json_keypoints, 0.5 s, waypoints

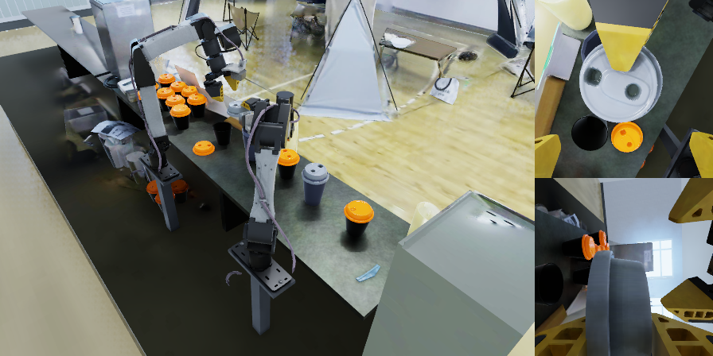R 284 128 224, -29 96 -1, 6 3 100, 30. L 257 186 276, 14 -28 -95, -90 -44 -1, 93. Camera -426 -849 852, 51 60 -62, 77 -64 0
{"right": {"points": [319.3, 13.5, 225.3, 282.6, 127.4, 199.0, 285.3, 129.0, 248.4]}, "left": {"points": [240.5, 219.5, 389.9, 206.2, 161.8, 275.4, 308.2, 211.2, 276.0]}}

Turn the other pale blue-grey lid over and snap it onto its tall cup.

{"right": {"points": [318.5, 12.7, 227.0, 280.9, 126.3, 202.0, 281.8, 127.2, 249.1]}, "left": {"points": [241.4, 215.3, 382.3, 205.0, 158.2, 267.9, 307.7, 207.6, 267.4]}}
